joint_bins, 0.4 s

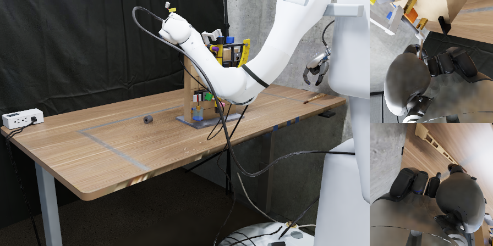R joints -81 -50 41 -81 -49 53 31, 383 -572 87, -1 -26 -97, -100 3 0, 29, tips -81 -144 223, -77 -180 224, -38 -138 130, -17 -140 127, 0 -149 119. L joints 44 26 1 -116 1 17 -38, 569 83 360, -5 -88 -47, 100 -1 -8, 5, tips -49 163 214, -51 177 216, -22 149 125, -2 151 121, 15 158 110. Camera -520 1135 496, 69 -64 -32, -68 -73 0

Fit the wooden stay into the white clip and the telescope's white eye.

128 128 128 128 128 128 128 83 128 128 128 128 128 128 128 128 128 128 128 128 128 128 128 128 128 128 130 128 126 128 0 128 128 128 128 128 128 128 128 128 128 128 128 128 128 128
